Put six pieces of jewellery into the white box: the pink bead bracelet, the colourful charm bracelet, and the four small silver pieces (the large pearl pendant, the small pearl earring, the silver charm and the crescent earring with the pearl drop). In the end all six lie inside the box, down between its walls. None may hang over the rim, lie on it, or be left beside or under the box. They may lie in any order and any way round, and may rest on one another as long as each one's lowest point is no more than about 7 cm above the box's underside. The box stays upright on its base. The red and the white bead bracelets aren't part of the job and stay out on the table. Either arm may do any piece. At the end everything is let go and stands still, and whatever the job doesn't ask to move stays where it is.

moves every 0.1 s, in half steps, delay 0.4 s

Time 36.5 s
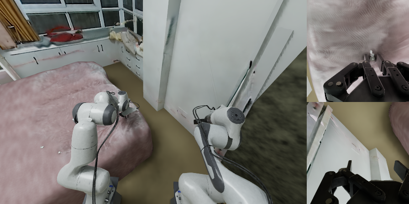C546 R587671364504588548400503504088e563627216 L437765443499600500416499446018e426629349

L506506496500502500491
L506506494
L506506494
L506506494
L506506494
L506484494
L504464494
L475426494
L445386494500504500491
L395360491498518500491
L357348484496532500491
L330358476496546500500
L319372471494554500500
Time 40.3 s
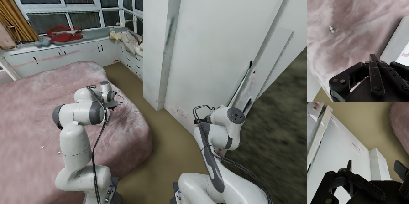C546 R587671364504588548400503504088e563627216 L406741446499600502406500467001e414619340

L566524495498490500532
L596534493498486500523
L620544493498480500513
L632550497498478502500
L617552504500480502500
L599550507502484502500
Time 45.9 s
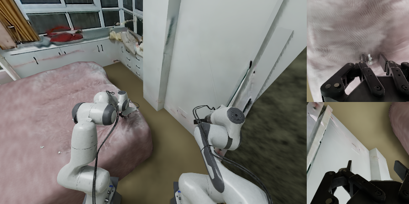C546 R587671364504588548400503504088e563627216 L437765442499600498419498441035e426629349

L504508502
L504508502
L504508500
L504508500500500498465
L504508500500500498465
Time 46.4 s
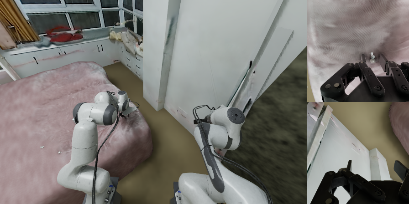C546 R587671364504588548400503504088e563627216 L437766443500600500420499441035e426630350

L504510500500502498468
L504510498498502500478
L506510496498502500488
L506510496498502500491
L506508496498502500491
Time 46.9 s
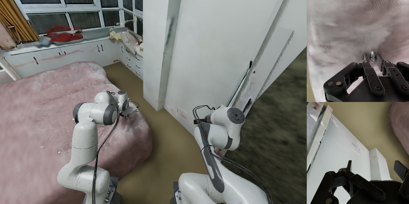C546 R587671364504588548400503504088e563627216 L437766444500600500420500440017e426630350

L506508496498502500491
L506508496
L506508496
L506508496
L506508496
L506508496
L506508496
L506508496
L506508496
L506508496
L506508496
L506508496
L506508496
L504488496
L504468496
L476430496498504500491
L445392494
L395364487496520500491
L358348482496534498491
L332354476496550498491
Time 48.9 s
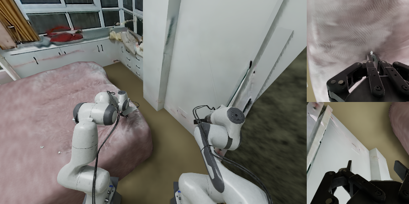C546 R587671364504588548400503504088e563627216 L437765445500600501420500440010e426629349

L321368469496560498491
L321396465494566500491
L323416462494572500491
L329444466494568500491
L332460472494566500491
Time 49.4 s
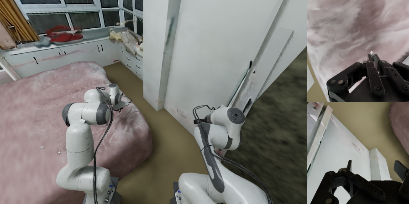C546 R587671364504588548400503504088e563627216 L417747448500600502412501453010e419623344

L354474476494552500491
L372480481494542500491
L411486486494528498491
L439488490494520498491
L469488492494512498491
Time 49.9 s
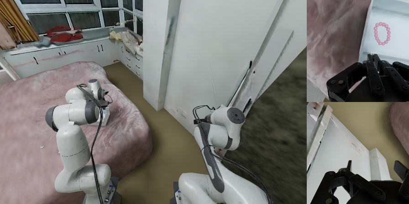C546 R587671364504588548400503504088e563627216 L382736445499600502400500490010e407619339

L487486493494508498491
L497484490494506498491
L499484488494506498491
L497484484494506498491
L497482484494506498491
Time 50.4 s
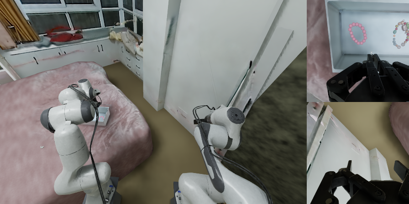C546 R587671364504588548400503504088e563627216 L366736445499600502400499504010e401621340

L495484486
L495486488
L495490490
L499492492
L502494494
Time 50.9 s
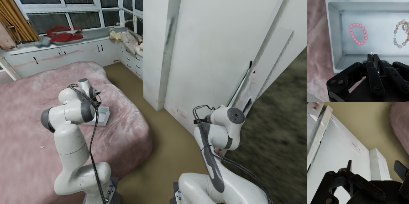C546 R587671364504588548400503504088e563627216 L367736445500600500400500505010e401621340

L502496494
L502500494
L502502494
L502502494
L502502496
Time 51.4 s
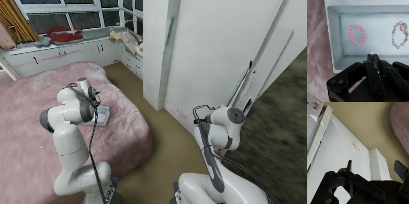C546 R587671364504588548400503504088e563627216 L366734444500600499400500507010e400621340

hold
hold
hold
hold
hold
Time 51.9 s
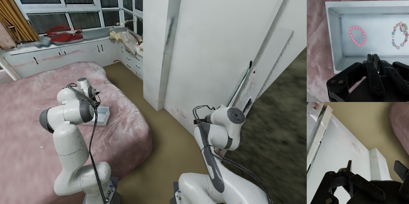C546 R587671364504588548400503504088e563627216 L366734443500600499400500507010e400621339

L484514505
L469528508
L455572511504498502491
L447616514
L457644515
L473654516
L485632517
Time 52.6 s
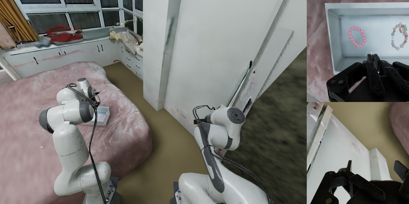C546 R587671364504588548400503504088e563627216 L365735443500600499400500506010e400621340

L491604521
L493566521
L494538525
L494524525
L494520525
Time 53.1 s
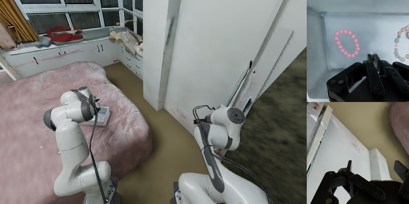C546 R587671364504588548400503504088e563627216 L360757442499600499400499505010e396629346

L494522523
L494526523
L496528522502502498514
L496530522502502498513
L494526523502502498513
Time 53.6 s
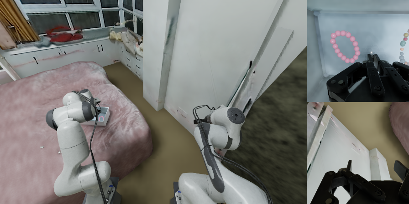C546 R587671364504588548400503504088e563627216 L360762442499600499400499505010e395632349

L494522523
L494518523
L496516522
L496516522
L495514518
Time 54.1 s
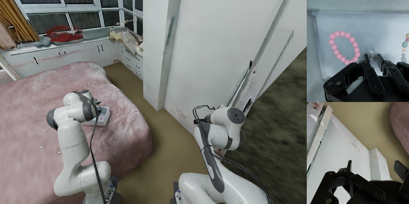C546 R587671364504588548400503504088e563627216 L360764442499600499400499505023e395633350

L497512514
L499508508
L500506504
L502506500
L502504498
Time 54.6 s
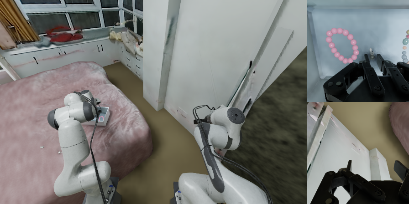C546 R587671364504588548400503504088e563627216 L359766444499600499400499506023e395635351

L502504496
L504504496
L504484496
L504464496
L504414496500500500519
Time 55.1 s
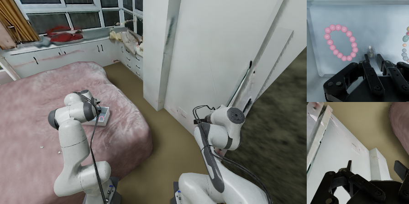C546 R587671364504588548400503504088e563627216 L359766445500600500400500506023e394636351

L504366494500500500519
L504330472498500500516
L502314450496500500507
L497340402
L494378358
L488430310
L488466278
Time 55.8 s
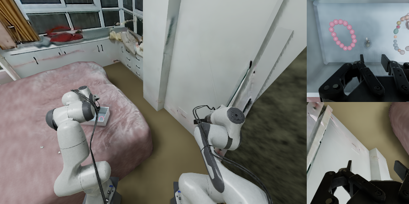C546 R587671364504588548400503504088e563627216 L358753447500600502400500506042e395631347

L489492264
L491504260
L495518264
L500526269
L502534281
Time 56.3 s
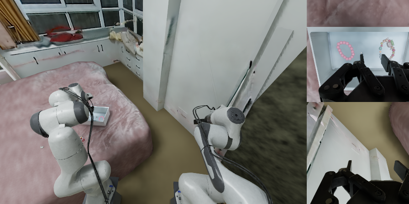C546 R587671364504588548400503504088e563627216 L354737427500600500400500506042e398616332

L503538291
L505532319
L509526343
L512514383
L514504415
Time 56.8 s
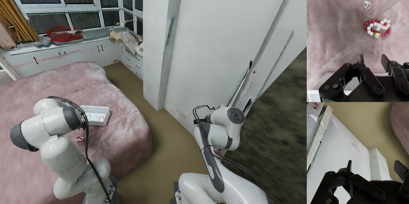C546 R587671364504588548400503504088e563627216 L348746390501600499400501505042e400606315

L516492447
L518486469
L517482481
L515482483
L515484483
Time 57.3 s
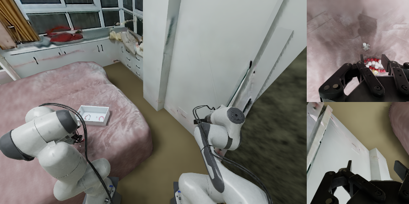C546 R587671364504588548400503504088e563627216 L346753367500600499400500505042e400604308

L515484483
L513484485
L509486489
L506490496
L502494500
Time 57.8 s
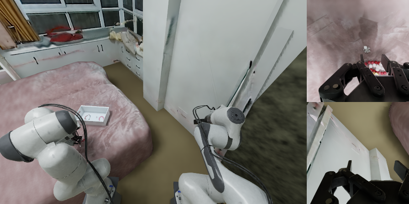C546 R587671364504588548400503504088e563627216 L347753365500600499400500505042e401603306

hold
L498504504
L498506504
L498506502
L498506502
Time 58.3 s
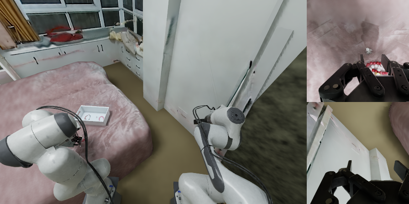C546 R587671364504588548400503504088e563627216 L349751363499600501400499507042e403602302

L496506502
L496506502
L496506502
L496504502
L496502504
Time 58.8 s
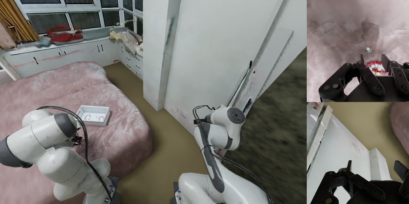C546 R587671364504588548400503504088e563627216 L349751363499600501400499507042e403602302

L496500504
L496498504
hold
hold
hold
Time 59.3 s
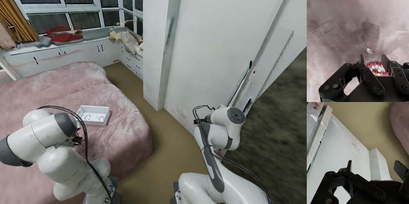C546 R587671364504588548400503504088e563627216 L349751363499600500400499506042e402602303

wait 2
L502518500
L502534500
L502552502
L504564502500500498500
L504560504
L504552506
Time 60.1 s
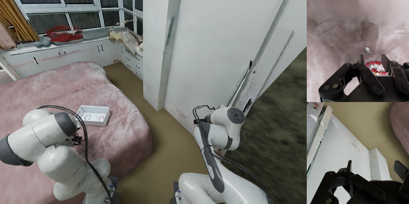C546 R587671364504588548400503504088e563627216 L348752364499600500400499506042e402603304

L501536508
L501524508
L501518508
L501514508504502498500
L502514506504502498500
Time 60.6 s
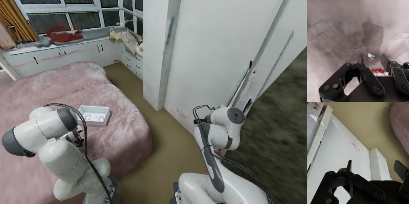C546 R587671364504588548400503504088e563627216 L349761363499600498400499505042e398606312

L502516506504504498500
L500512504504504498500
L500508504
L500508504
L500508504
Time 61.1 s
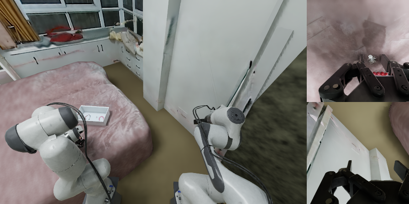C546 R587671364504588548400503504088e563627216 L348764363499600498400499505042e396607315

L500508504
L500508504
L500508502
L500508502
L500508502
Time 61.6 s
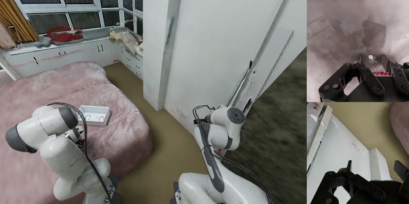C546 R587671364504588548400503504088e563627216 L349764363499600499400499505042e396607315

L500508502
L500508502502500500460
L500508502502500500460
L500506502502500500461
L494510498500500500471
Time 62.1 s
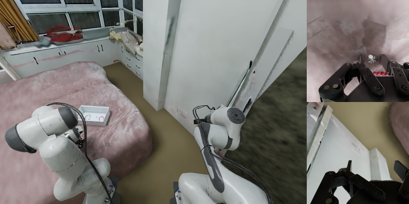C546 R587671364504588548400503504088e563627216 L349764364500600499400500506042e396607315

L492504495500500500481
L492504495500500500483
L492504495500500500483
L492504495500500500483
L492504495
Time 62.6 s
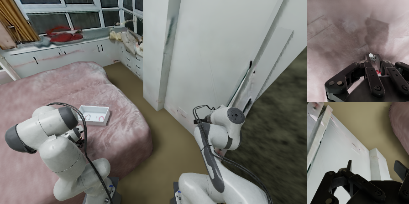C546 R587671364504588548400503504088e563627216 L350764364500600500400500507017e396607315

L494504494
L496504494
L498504494
L500484496
L500462498
L504424532
L509388566
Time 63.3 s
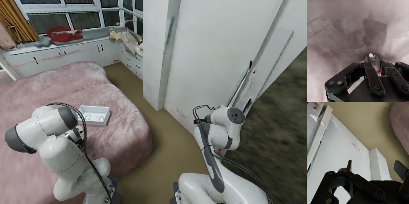C546 R587671364504588548400503504088e563627216 L349764364500600500400500506017e396607315

L518368615
L524366647
L530378664
L528394672
L524416673494496500490
L516436673492496501490
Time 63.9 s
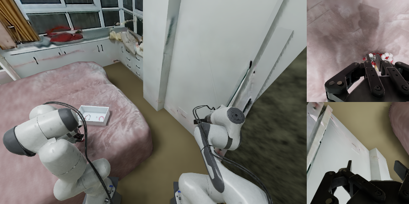C546 R587671364504588548400503504088e563627216 L348753375500600501400500508017e399606312

L509462656492496503490
L506478640492496503490
L503490604490496503490
L501492574490496503490
L499488540492496503490
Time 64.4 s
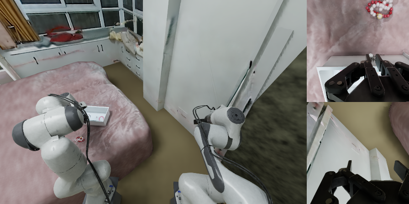C546 R587671364504588548400503504088e563627216 L352736405501600504400501508017e402606316

L497484516492496503490
L500480502494496502490
L502476494494496502490
L503476492494494502490
L503478490494494502490
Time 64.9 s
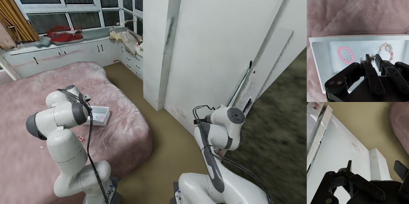C546 R587671364504588548400503504088e563627216 L353736426501600503400501508017e399614329

L503478492494496502490
L506482494
L506486494
L506492496
L504498496
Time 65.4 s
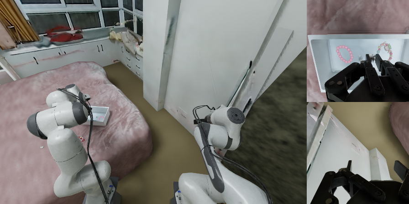C546 R587671364504588548400503504088e563627216 L352735426501600501400501507017e398614330

L502502494
L500504494
L500504494
L500502496
hold
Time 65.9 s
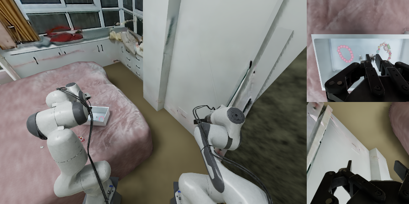C546 R587671364504588548400503504088e563627216 L353733426500600500400500506017e399614330

hold
hold
hold
hold
hold
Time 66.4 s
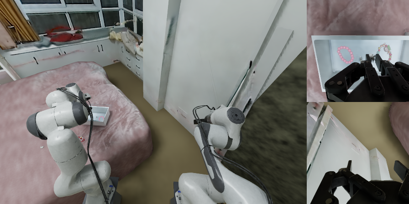C546 R587671364504588548400503504088e563627216 L353733425501600499400501506017e399614330

hold
L499516516
L500532530
L499576542
L498620550
L495646546
L493656541
L494632534
L494604532
L496566530
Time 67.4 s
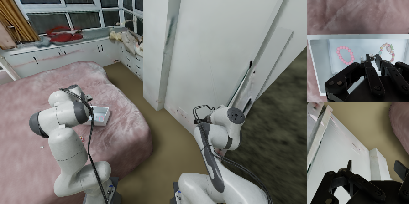C546 R587671364504588548400503504088e563627216 L354741427500600500400500507017e398617333

L498540530504498498490
L500526528506498496490
L500522526506498496490
L502524524504498496490
L502528522504498496490
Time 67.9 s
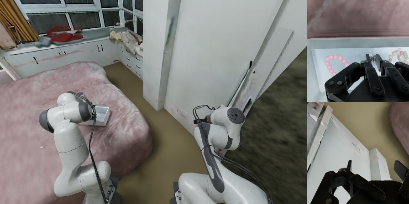C546 R587671364504588548400503504088e563627216 L353761429498600498400499508017e395626343

L501530520504498496514
L501530520504498496513
L501526520504498496513
L501522520502498496505
L501518520502498494500
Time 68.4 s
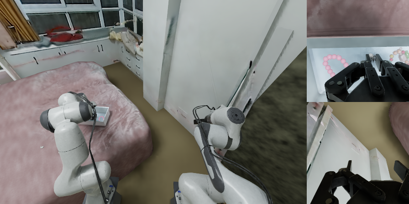C546 R587671364504588548400503504088e563627216 L353763429498600499400498508017e395627344

L501516520504498494500
L501516520504498494500
L501516518502498496500
L499514512
L499508508
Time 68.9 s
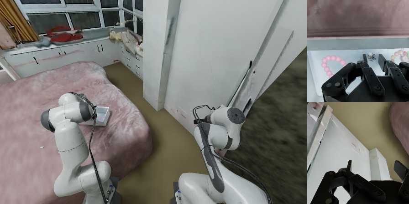C546 R587671364504588548400503504088e563627216 L353764430498600499400498508030e395628345

L500502504
hold
hold
L502502496
L502502496
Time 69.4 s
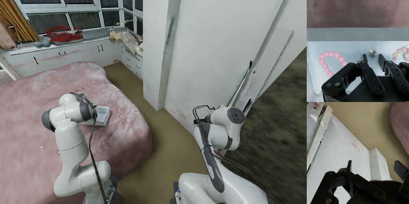C546 R587671364504588548400503504088e563627216 L353766432499600500400499506030e394630346

L502502496
L502502496
L502502496
L502502496
L502502496
L502502496
L502502496
L502502496
L502502496
L502502496
L502502496
L502482496
L502460496
L502410496500500498513
L500362498500500500513
L491320491502500500511
L484300479
